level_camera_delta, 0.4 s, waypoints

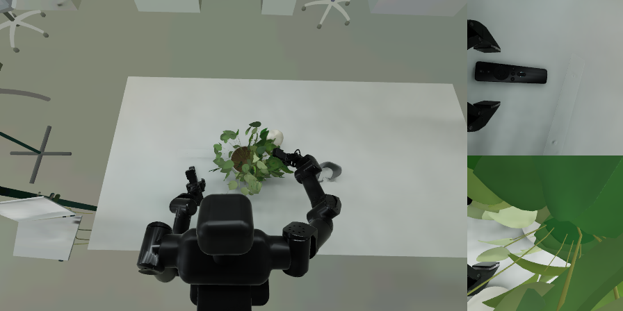R 225 1327 435, -62 77 19, 27 -1 96, 79. L -219 1342 311, -18 83 53, 95 0 32, 72. Camera 1403, 0 94 34, 100 0 0

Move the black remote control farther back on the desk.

R489493497498474497501 L501501499499500500499
